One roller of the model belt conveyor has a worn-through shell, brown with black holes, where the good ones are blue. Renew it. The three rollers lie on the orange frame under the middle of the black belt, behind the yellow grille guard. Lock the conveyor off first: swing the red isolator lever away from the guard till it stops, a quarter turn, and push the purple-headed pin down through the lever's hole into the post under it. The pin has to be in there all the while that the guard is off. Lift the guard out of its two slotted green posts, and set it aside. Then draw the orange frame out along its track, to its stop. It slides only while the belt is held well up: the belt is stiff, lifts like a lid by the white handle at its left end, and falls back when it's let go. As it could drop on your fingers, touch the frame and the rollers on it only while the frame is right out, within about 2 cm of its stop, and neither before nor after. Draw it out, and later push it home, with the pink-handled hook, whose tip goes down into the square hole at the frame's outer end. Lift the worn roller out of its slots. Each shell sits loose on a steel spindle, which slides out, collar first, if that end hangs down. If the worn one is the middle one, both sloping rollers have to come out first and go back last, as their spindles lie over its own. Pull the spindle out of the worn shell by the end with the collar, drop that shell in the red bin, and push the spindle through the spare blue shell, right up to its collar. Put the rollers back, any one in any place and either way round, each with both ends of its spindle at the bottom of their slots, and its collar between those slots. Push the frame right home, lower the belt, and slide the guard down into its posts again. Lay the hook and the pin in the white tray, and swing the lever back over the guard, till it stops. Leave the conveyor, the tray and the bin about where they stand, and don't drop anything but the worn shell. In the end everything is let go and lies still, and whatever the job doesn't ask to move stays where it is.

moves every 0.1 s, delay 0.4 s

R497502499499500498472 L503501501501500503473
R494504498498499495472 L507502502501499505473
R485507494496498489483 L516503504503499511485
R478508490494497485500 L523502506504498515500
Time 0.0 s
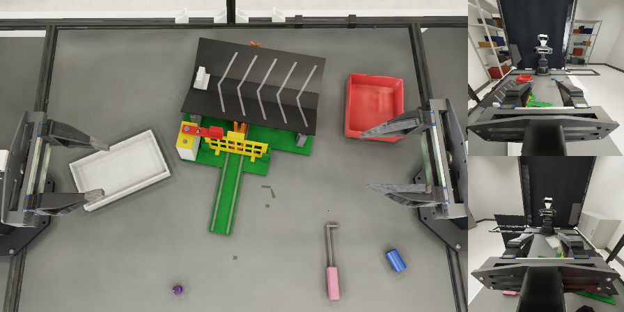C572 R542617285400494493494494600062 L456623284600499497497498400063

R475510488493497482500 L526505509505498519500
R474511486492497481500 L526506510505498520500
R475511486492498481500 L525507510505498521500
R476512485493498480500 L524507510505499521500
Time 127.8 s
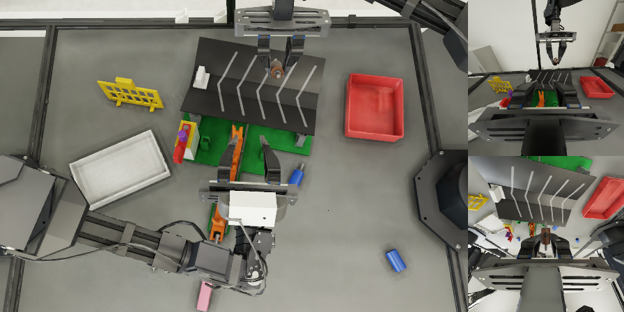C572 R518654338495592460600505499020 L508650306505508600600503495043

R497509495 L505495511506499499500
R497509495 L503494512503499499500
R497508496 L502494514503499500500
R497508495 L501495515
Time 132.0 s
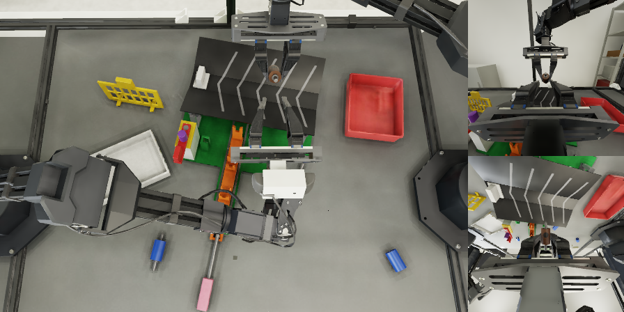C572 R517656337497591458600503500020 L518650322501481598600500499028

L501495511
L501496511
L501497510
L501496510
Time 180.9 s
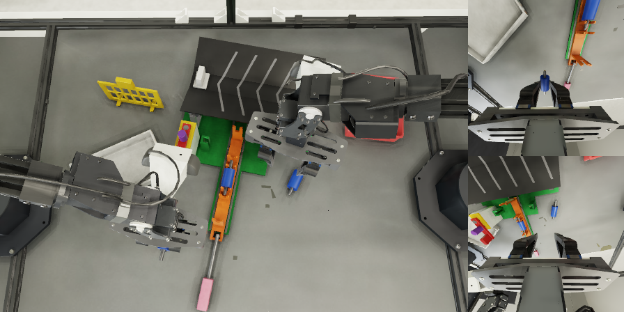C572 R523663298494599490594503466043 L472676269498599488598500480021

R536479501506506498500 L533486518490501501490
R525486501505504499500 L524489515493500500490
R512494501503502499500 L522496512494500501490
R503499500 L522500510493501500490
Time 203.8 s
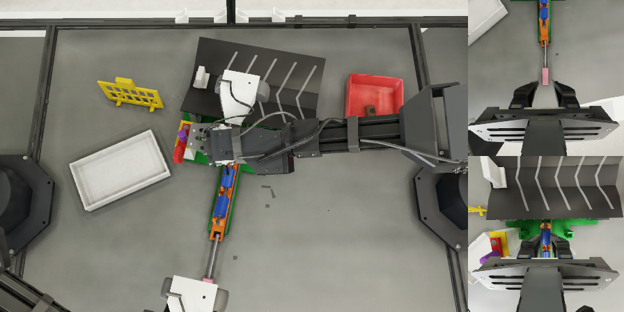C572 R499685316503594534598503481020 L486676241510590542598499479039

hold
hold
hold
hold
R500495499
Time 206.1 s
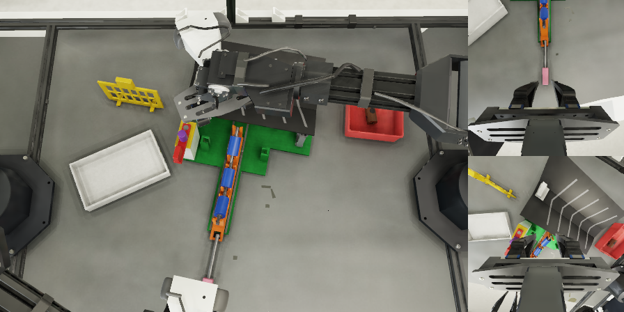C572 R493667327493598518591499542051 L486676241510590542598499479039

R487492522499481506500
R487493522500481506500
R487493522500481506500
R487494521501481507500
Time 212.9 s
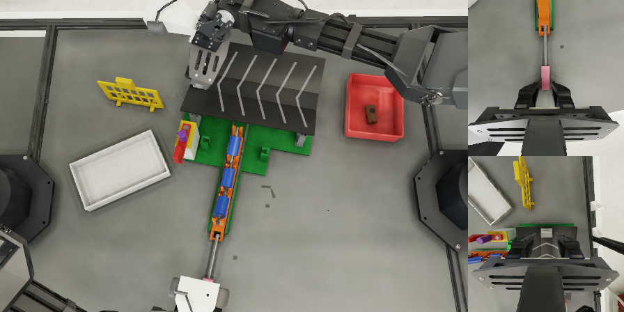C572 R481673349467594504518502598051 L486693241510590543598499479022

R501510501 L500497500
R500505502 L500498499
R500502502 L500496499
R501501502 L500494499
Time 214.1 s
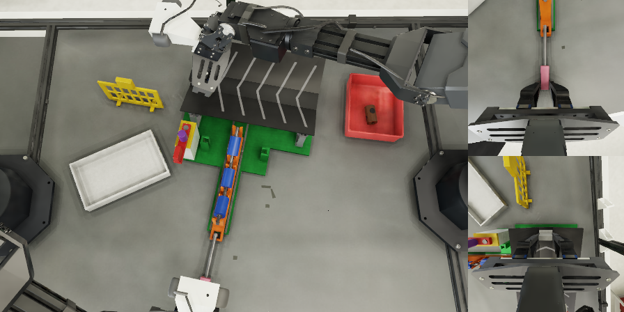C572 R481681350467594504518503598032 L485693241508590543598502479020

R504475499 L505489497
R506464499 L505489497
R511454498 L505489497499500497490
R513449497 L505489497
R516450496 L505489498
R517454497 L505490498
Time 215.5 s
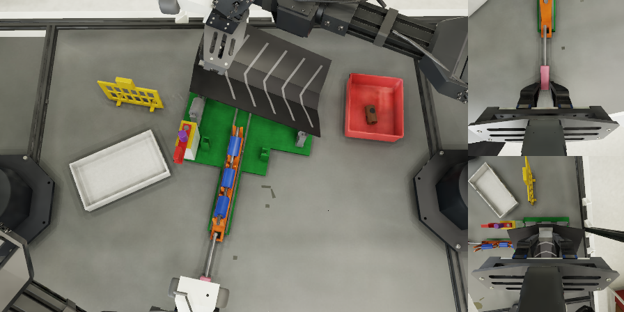C572 R488657348466594503517503598032 L485692241508590544598502479020

R509487499 L505490497498500498490
R509487499 L504490497498500497490
R509488499 L504490497
R507490499 L504490497
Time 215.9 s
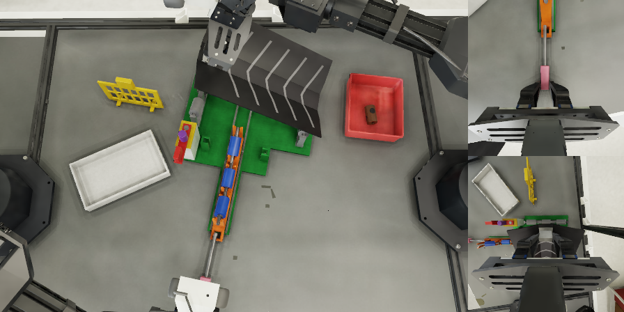C572 R490654348466594504518503598032 L485692241508590544598502479020

R506492500 L504491498
R505494499 L504491499
R505495500 L504491499
R504496500 L504491498
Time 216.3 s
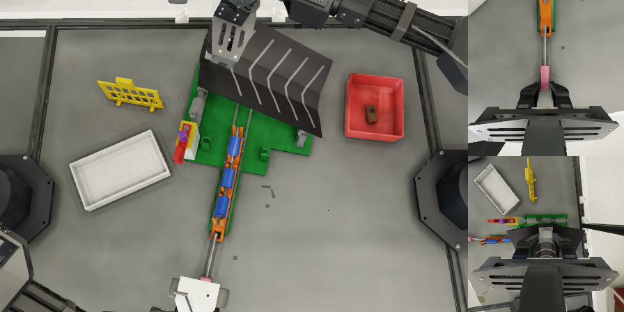C572 R491651348466594504518503598032 L486692241508590543598501479020

R504495500 L504491498
R504495500 L504491498
R504495500 L504491498
R504495500 L504491498
R504495500 L503492498
R504496500 L503494499
R502498500 L502496499
L502498499
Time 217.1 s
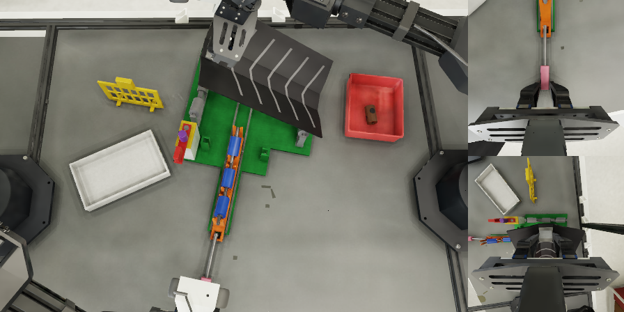C572 R492651348466594504518503598032 L486691241509590543598501479020

L501498498
L502498499
L502498499
L501498500
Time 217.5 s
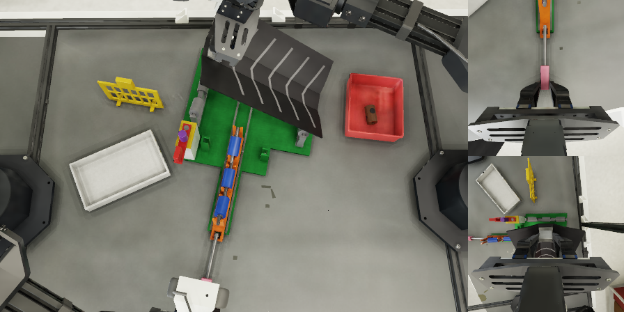C572 R492650347466594504518503598032 L486690241510590542598499479020

L501498500
L501498499
L501498499
L501498500
L501498500
L501498500
L502498501
L501500503
L501500505
L501501507
L501503509
L500504510
L500504510
L500504509
L500504508
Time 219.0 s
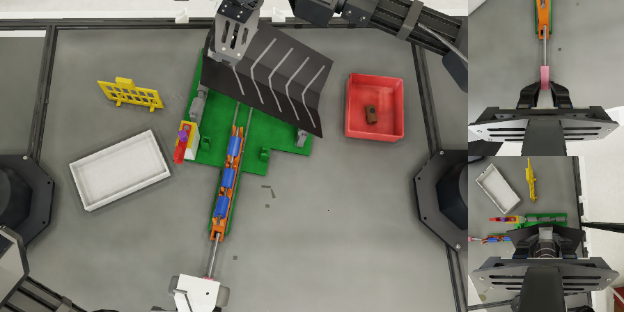C572 R492650347466594504518503598032 L487690241511590542598498479020

L501503507
L500504507
L500503506
L500504506
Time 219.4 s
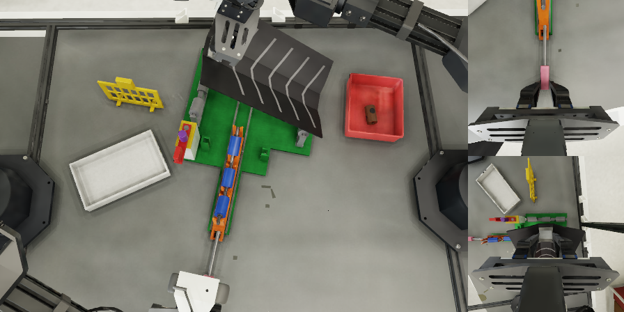C572 R492650347466594504518503598032 L487690242511590541598498479020

L500504506
L500503506
L500504506
L500503506
L500503504
L499503504
L499502503
L499502503
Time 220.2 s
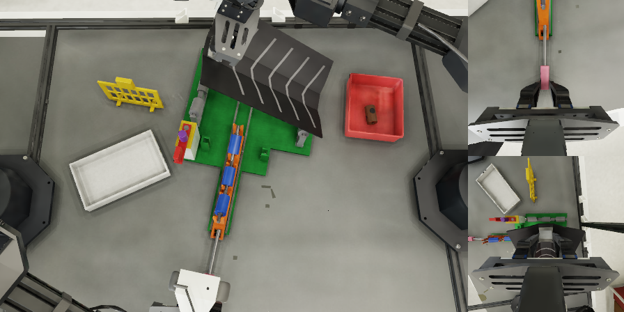C572 R492649347466594504518503598032 L487690243511590542598498479020

L500502502
L500503502
L499502503
L499502503
L499503503
L500502502
L500502502
L500502502
L500501504499500501490
L500500506498500501490
L501498509495500501490
L502495511492499501490
L505495521493499501490
L506497530496499500490
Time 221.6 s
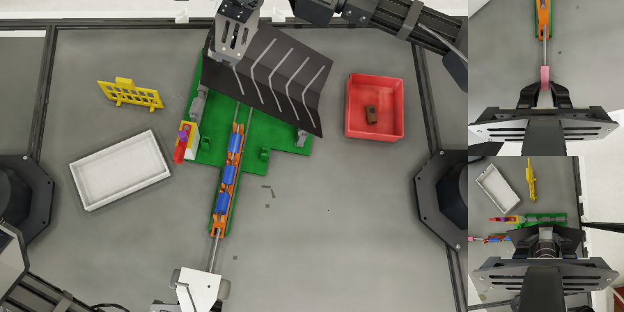C572 R492649347466594504518503598032 L487690243511590541598498479020

L507499535
L507501536
L507500535
L506501535
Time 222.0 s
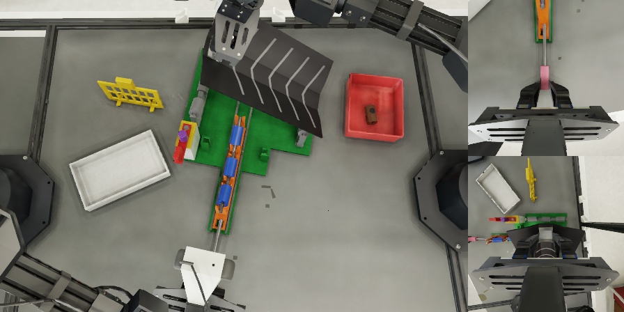C572 R492649347466594504518503598032 L489689249510593535598498479020

L506501536
L507501536
L507501535
L507501534
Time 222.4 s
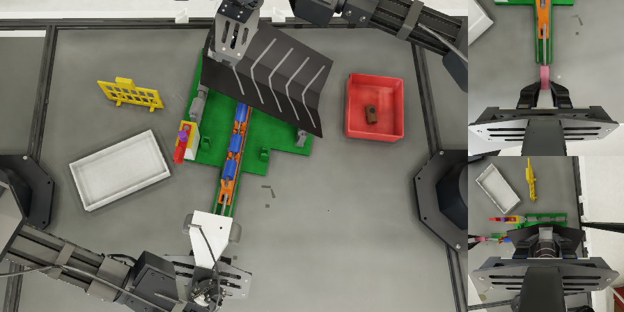C572 R492649347466594503518503598032 L491689261510594534598498479020

L504501522
L503501519
L503500517
L504500517
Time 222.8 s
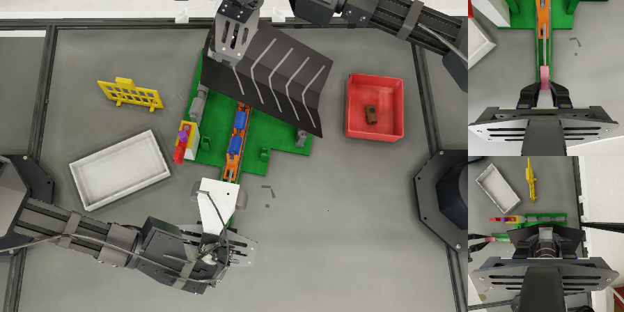C572 R492649347466594503518503598032 L494689274510594534598498479020

L503500515
L503500512
L502500510
L502500509
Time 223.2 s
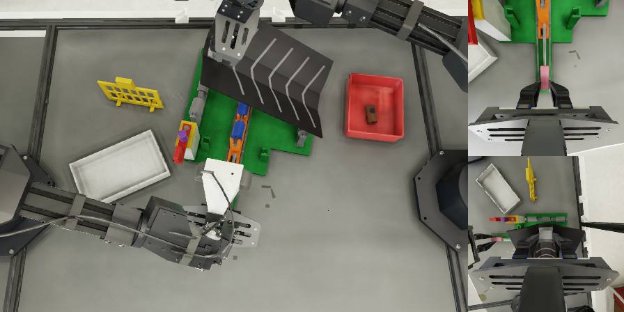C572 R492649347466594503518503598032 L495689281510594534598498479020

L502500508
L502500509
L502500508
L502500506
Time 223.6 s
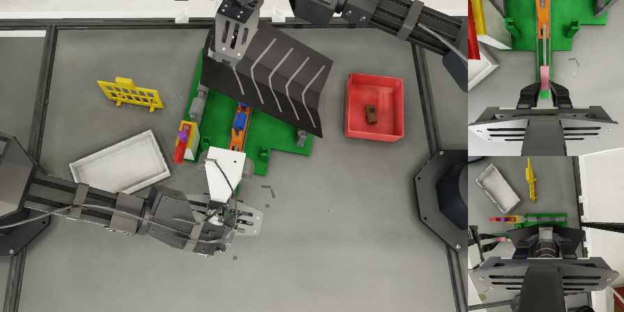C572 R492649347466594503518503598032 L496689286509594534598498479020

L501500503
hold
hold
hold
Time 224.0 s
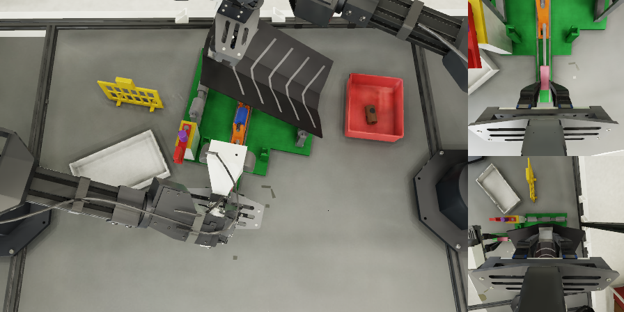C572 R492649347466594503518503598032 L497689288510594534598498479020

L500500502498500501490
L499501504497500502490
L500500503
L501499502
L501499502
L502499501
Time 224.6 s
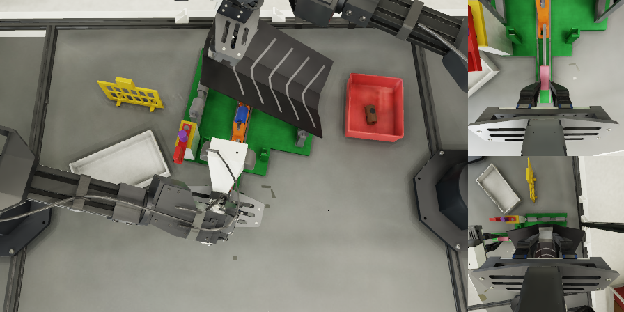C572 R492649347466594503518503598032 L496689289509594533598498479020

L502498501
L502498501
L502498501
L502498501
L502498501
L502498501
L502499501
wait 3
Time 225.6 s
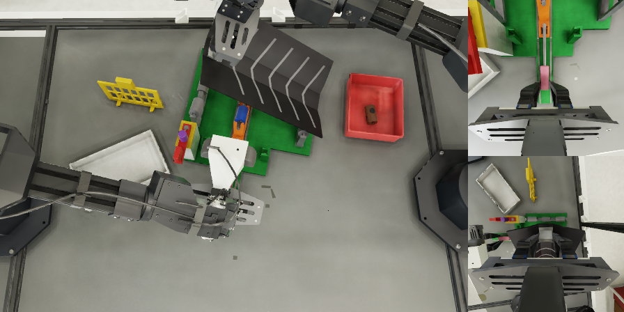C572 R492649347466594503518503598032 L496689289508595531598499479020

hold
R497505501
R494511502
R489518503
R485525504
R482531503
R481534504
R481537503 L500500500
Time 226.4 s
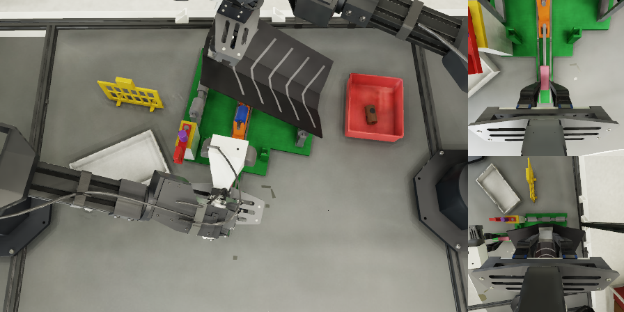C572 R492650347466594503518503598032 L496689289508595531598499479020

R482539504 L499499499
R484539503 L499498498
R485539503 L499496496
R487536502 L499487495
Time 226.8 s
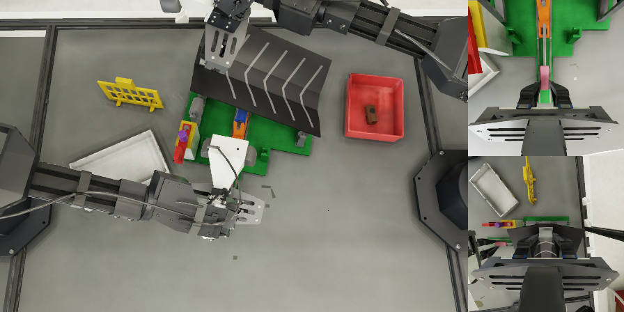C572 R488659348467594503517503598032 L496689289508595531598499479020

R489533502 L499478494
R491528502 L497469487
R492523501 L495464480
R494516501 L488462481498504499490
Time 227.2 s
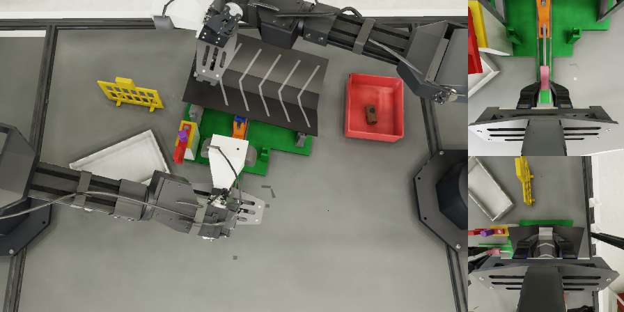C572 R484670349468595502517503598032 L496689289508595531598499479020

R494510501 L482462484497508499490
R495505501 L478465489497509500490
R495504501 L474470495497509501490
R495504501 L470473499497510501490
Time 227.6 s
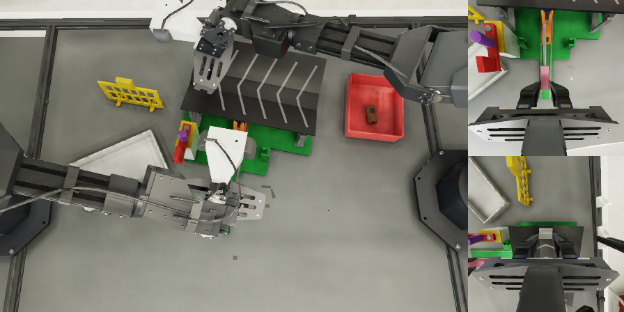C572 R482678350468595502517503598032 L496679290507594533598499481020

R495504501 L468475503497510501490
R495504501 L476484500498507501490
R495504501 L474489499498508502490
R495504501 L468490499498510502490
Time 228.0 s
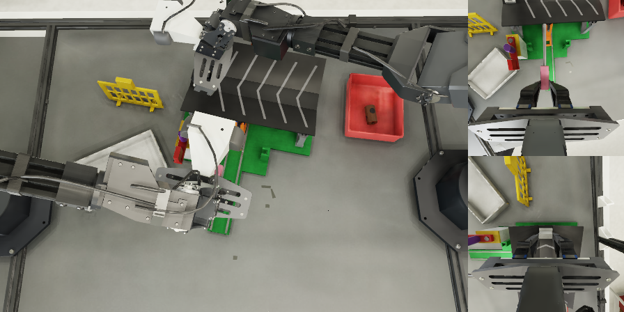C572 R482679350468595502517503598032 L490666290512595530596497472020

R495501500 L463487503498511501490
R496501500 L472494500498508501490
R495501500 L471499499498509501490
R495500500 L465502498498511501490
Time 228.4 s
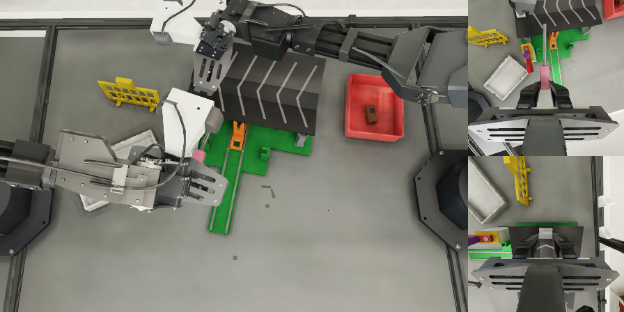C572 R482680350468595502517503598032 L481658294515595529593497463020

R496501500 L460502501498512501490
R496501500 L471504498498509501490
R495500500 L471510497499509501490
R495500500 L466515496499511502490
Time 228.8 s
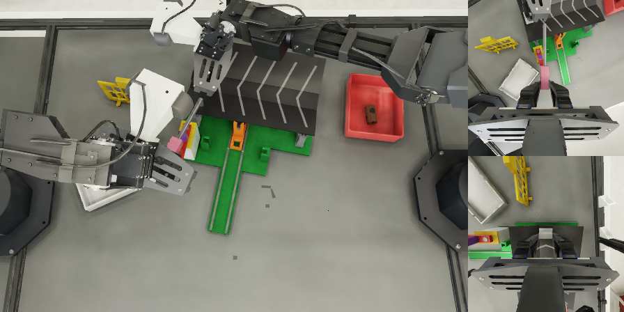C572 R482680350468595502517503598032 L471653298518595527589496454020

R495500500 L460516498499512501490
R495500500 L472514497499509501490
R496501500 L473520495499509502490
R496501500 L470526494500511502490
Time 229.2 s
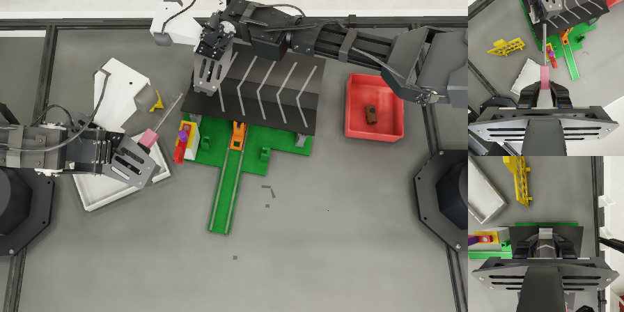C572 R482680350468595502517503598032 L460652300522594525583495444020

R495500500 L464530495500511501490
R495500500 L475524495499508502490
R495500500 L478527494499508502490
R496501500 L476534493500509502490
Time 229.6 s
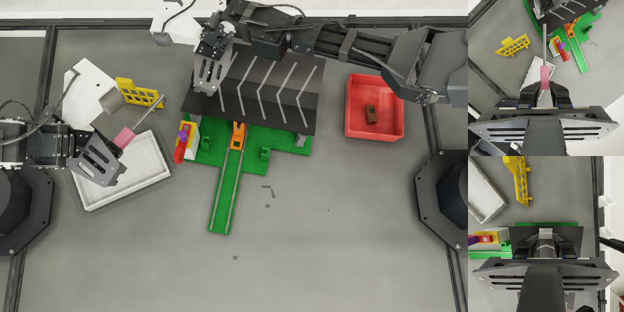C572 R482680350468595502517503598032 L449655302526593524576495436020

R496501500 L472540493500510502490
R495500500 L479531493499507502490
R495500500 L482533494499506502490
R495500500 L482539493499507502490
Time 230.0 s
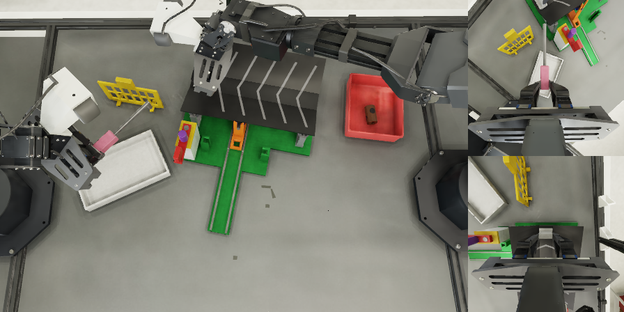C572 R482680350468595502517503598032 L440661303530592524570496429020

R496501500 L482542493499507503490
R495500500 L487539493499505503490
R495500500 L491535493499504503490
R495500500 L494531492498503503490
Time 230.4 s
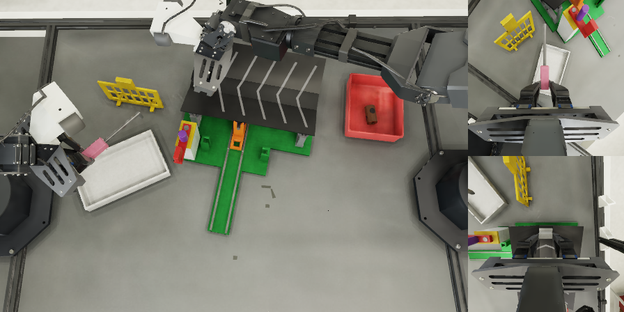C572 R482680350468595502517503598032 L433670303533591524565496424020

R496501500 L494528492498502504490
R495500500 L494526492498501504490
R495500500 L494522492498502504490
R495500500 L494520492498503504490
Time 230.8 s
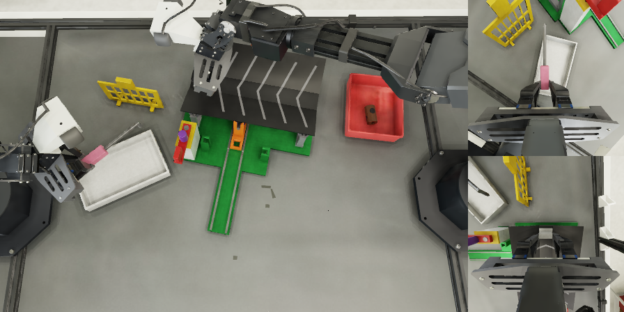C572 R482680350468595502517503598032 L430679304535591524561497421020

R495500500 L494517492497502504490
R496501500 L494517492497501504490
R496501500 L494517493497501504490
R495500500 L493518493498501504490
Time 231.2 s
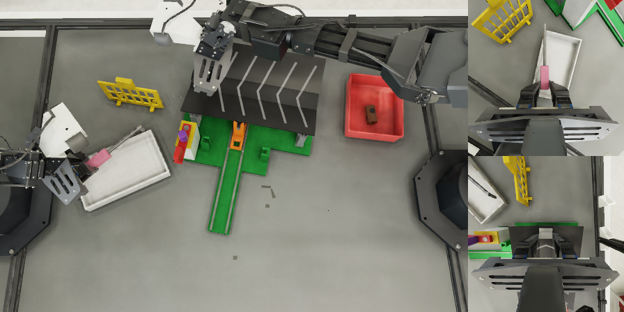C572 R482680350468595502517503598032 L430684304535591524562497421020

R495500500 L493517493498501504490
R495500500 L493514492498502504490
R495500500 L493511492498502504490
R495500500 L492510492497501504490
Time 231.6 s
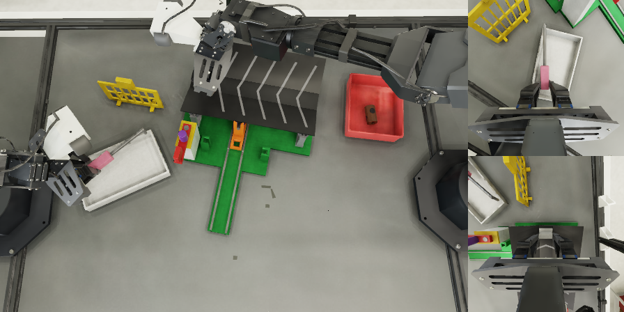C572 R482680350468595502517503598032 L430687303535591524561497421020

R496501500 L492511492497501504490
R496501500 L492511492498501504490
R495500500 L492510493498501504490
R495500500 L492510492498501504490
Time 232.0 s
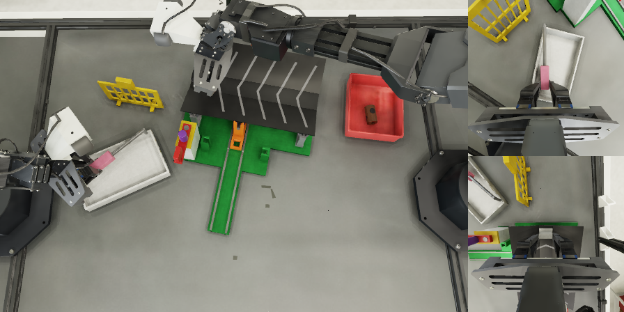C572 R482680350468595502517503598032 L431688304535590524561497421020

R496501500 L492510492497501504490
R495500500 L492510492498502505490
R495500500 L492510492498501505490
R495500500 L493510493498501504490
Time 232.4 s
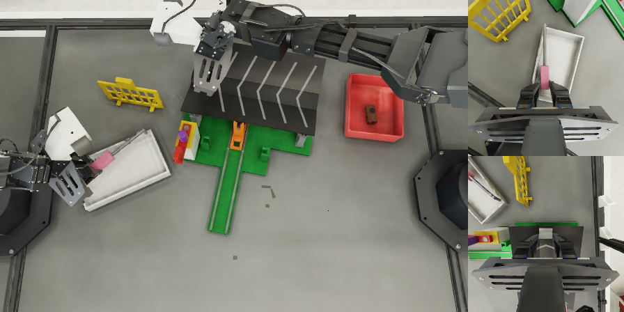C572 R482680350468595502517503598032 L431688304535590524561497421020

R495500500 L493510492497501504490
R495500500 L493510492497501504490
R495500500 L493510492498501504490
R495500500 L493509493498501503490
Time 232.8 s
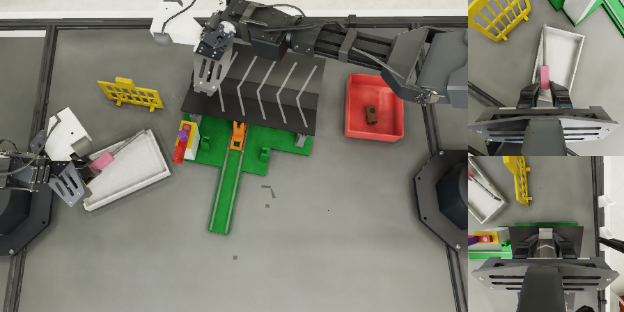C572 R482680350468595502517503598032 L430688304535591524561497421020

R495500500 L493510493498502504490
R495500500 L493509493497502504490
R496501500 L493509492497501504490
R495500500 L493509493497500503490
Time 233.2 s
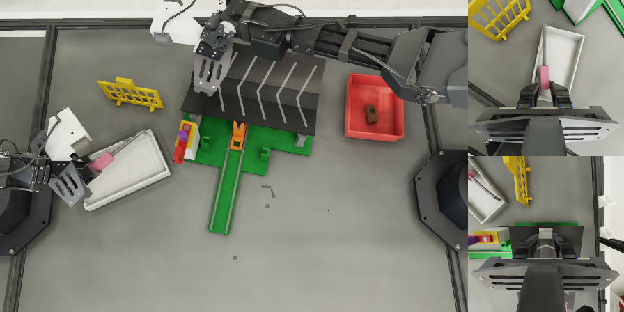C572 R482680350468595502517503598032 L430688304535591524562497421020

R495500500 L494509493498501503490
R495500500 L494509493498501503490
R495500500 L493510492498501504490
R495500500501500502519 L490513490498501503490
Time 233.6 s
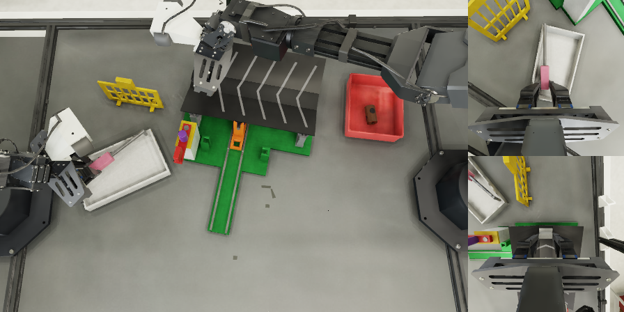C572 R482680350468595502517503598032 L430689303534591523561497421020

R495500500501500502519 L487517487498501504490
R495500500501500502516 L488516487498502504490
R498501499 L490513490498503505490
R499497498 L492511492498502504514
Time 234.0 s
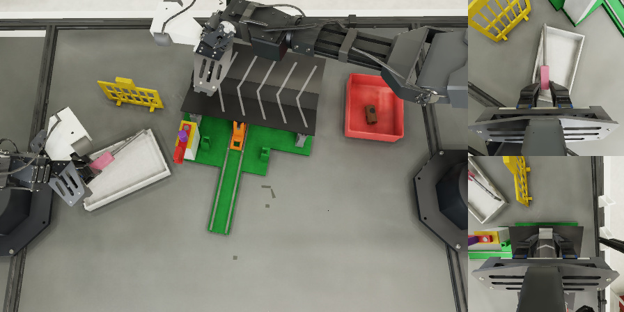C572 R482680350468595502517503598033 L430689304535591524562497421020

R499493498 L491511493498502504511
R500481497 L491511493498502504508
R500469497 L491511493498501505500
R511464492 L492507493498501505500
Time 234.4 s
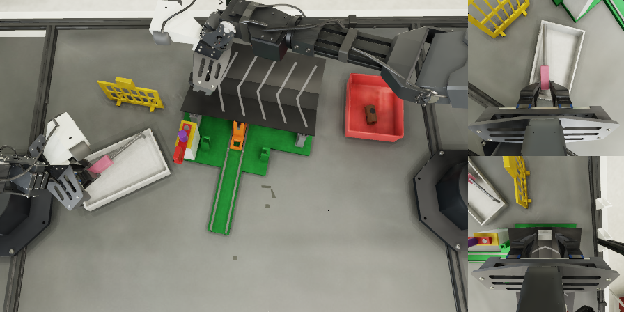C572 R481680350467594504517502598049 L429690302535590524561497421020

R521463487501501503500 L491504494498501505500
R526470485 L493501494498501504500
R530479483 L497494495497501503500
R533483482 L498488495497501503500
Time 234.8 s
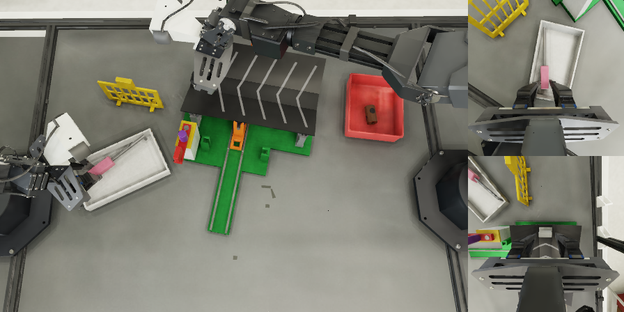C572 R483677350469595503517503599049 L429690302535590524561497421029

R535484481 L499485496497500502500
R536485481 L501483499498501504500
R537486481 L503482503498503506500
R536487482 L504482505498504507500
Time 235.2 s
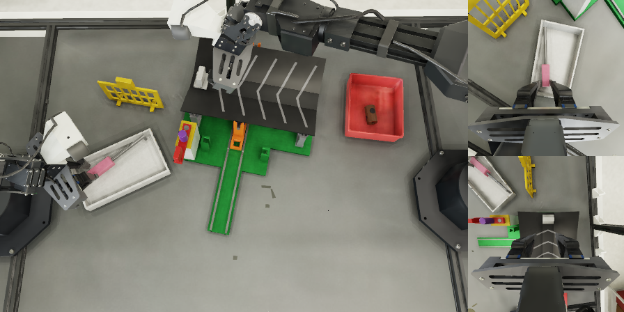C572 R492669345468595504517502599049 L428688302534591523560498420029

R537489482 L506485510497506508500
R537490482 L509488513497509509500
R537490482 L510491516496509510500
R537491482 L511492516495510509500
